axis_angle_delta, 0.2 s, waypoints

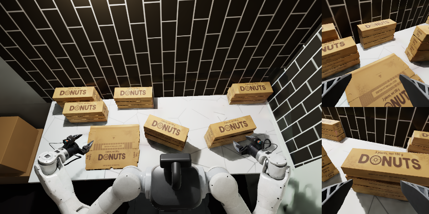R 253 -399 267, 74 33 -59, 39 -92 -2, 80. L 261 502 277, 71 -40 -57, -49 -87 1, 80. Camera -141 44 1348, 50 2 -87, 0 -100 -2

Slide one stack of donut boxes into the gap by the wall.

right position: 0.0 -2.0 -2.0
